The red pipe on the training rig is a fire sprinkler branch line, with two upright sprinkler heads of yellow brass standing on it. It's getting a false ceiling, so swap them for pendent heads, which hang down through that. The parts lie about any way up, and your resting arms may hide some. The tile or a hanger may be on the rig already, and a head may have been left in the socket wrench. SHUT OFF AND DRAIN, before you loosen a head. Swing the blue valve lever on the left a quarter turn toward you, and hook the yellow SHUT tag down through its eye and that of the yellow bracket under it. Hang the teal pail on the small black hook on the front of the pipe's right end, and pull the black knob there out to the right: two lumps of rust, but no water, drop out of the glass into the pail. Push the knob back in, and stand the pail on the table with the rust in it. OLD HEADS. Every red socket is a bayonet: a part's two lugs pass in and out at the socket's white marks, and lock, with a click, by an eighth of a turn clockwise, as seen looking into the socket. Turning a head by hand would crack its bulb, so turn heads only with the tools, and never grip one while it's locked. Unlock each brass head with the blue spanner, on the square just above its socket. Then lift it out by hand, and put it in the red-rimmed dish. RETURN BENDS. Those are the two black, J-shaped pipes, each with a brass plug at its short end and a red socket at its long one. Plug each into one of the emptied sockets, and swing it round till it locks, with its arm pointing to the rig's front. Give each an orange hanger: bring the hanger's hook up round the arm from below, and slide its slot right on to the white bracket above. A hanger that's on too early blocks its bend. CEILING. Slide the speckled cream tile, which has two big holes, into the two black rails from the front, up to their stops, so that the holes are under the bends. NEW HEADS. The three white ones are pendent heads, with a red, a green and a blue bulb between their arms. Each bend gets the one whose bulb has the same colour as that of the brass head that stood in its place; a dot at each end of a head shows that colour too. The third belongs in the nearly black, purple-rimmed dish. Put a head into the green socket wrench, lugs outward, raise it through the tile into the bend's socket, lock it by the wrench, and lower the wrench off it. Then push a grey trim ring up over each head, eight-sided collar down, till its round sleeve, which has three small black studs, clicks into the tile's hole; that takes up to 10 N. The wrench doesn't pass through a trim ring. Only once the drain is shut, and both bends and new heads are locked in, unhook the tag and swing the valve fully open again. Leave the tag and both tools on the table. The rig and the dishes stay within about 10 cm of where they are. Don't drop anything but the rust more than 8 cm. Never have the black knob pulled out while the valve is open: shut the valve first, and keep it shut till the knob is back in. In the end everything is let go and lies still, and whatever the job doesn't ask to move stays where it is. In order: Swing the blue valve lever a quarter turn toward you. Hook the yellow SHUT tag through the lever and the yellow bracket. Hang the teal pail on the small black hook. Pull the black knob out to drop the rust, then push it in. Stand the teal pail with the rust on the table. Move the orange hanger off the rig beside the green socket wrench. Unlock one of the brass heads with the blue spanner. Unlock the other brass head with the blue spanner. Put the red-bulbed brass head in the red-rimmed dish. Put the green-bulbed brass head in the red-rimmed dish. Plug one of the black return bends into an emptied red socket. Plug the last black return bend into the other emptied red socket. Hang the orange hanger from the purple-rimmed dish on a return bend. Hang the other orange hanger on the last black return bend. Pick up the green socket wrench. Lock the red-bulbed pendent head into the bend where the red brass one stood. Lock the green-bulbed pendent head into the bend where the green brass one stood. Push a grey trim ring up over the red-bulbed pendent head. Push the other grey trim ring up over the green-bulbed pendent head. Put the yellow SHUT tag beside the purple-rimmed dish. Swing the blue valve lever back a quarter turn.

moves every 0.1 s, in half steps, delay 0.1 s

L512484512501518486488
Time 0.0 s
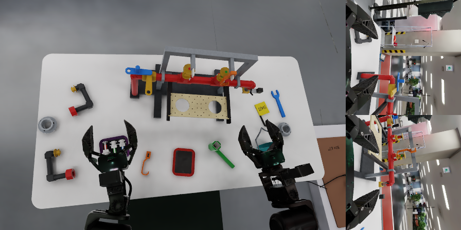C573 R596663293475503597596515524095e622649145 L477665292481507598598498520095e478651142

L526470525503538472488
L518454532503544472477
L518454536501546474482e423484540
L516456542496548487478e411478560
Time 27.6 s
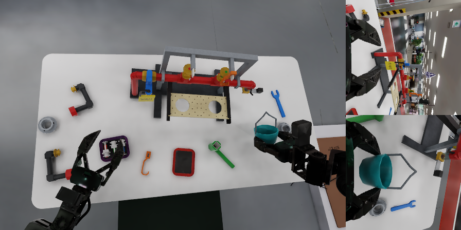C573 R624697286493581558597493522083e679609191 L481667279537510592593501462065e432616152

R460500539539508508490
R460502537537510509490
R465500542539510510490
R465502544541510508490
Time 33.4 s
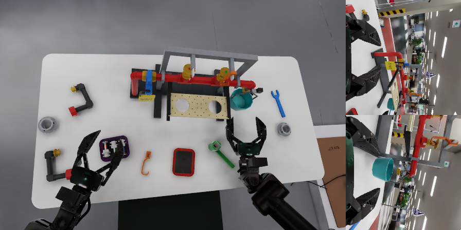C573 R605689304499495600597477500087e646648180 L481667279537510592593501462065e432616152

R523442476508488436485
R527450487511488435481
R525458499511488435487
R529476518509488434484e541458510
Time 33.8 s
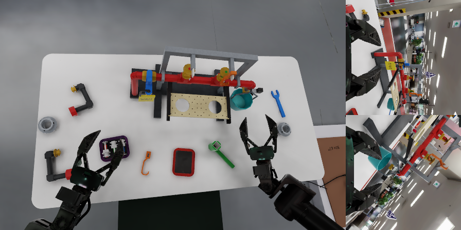C573 R610678301488492599575434504065e662637179 L481667279537510592593501462065e432616152

R525490531508488436489e527470517
R532504545509490434487
R530512555509488432491
R527514550509490443490
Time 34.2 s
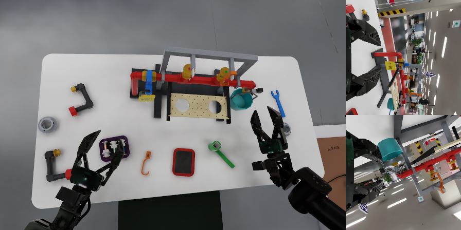C573 R615677308475495597535406504050e668631184 L481667279537510592593501462065e432616152

R524512543507492451493
R516510532505496464494
R514506523503498476500
R504506509500498488500
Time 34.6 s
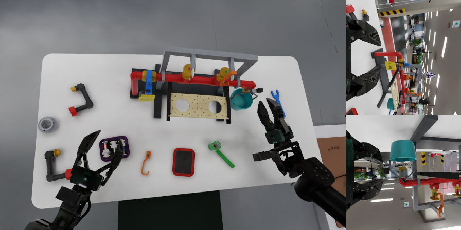C573 R619679316469499595504400500042e669629189 L481667279537510592593501462065e432616152

R504504503
R502504498
R500504498
R500504498
R500504498
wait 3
R490502520
R482502539
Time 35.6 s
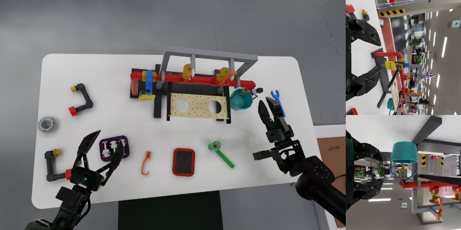C573 R620679317469500595500400500041e668629191 L481667279537510592593501462065e432616152

R484496531
R490496522
R490500520
R491498517
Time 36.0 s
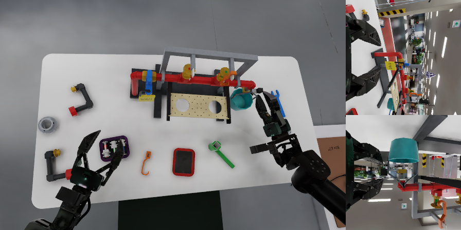C573 R618680323469500595499400500041e665631194 L481667279537510592593501462065e432616152

R496498511
R497498506500498500460
R496498501500498500460
R498500500500500500470
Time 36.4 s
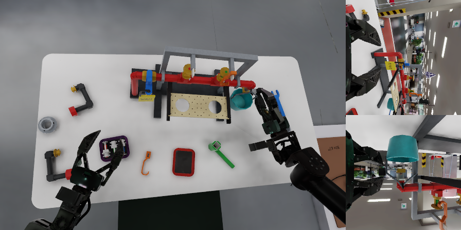C573 R617679324468500595500400500026e664632195 L481667279537510592593501462065e432616152

R500502500500500502479
R500500500500500502479
R500500500500500500479
R508500500
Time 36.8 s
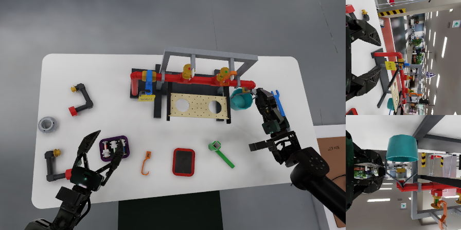C573 R617679325468500595500400500022e665632195 L481667279537510592593501462065e432616152

R516500499
R520500500
R520500500
R516500499
R518500499
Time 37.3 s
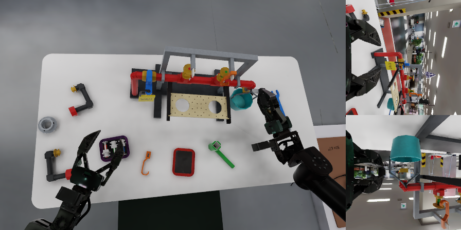C573 R619679324468500595500400500022e665631195 L481667279537510592593501462065e432616152

R518500499
R518500499
R512500500
R508500500
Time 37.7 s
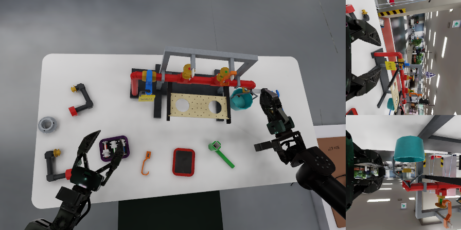C573 R622679324467500595500400500022e666630195 L481667279537510592593501462065e432616152

R506500499
R506500501
R504500501
R504500499
R504500501
hold
R494500501
R485500501
R488500500
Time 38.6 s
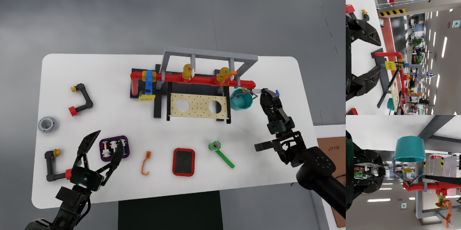C573 R622679324468500595500400500022e666630195 L481667279537510592593501462065e432616152

R484502501
R482500501
R480500500
R480500500
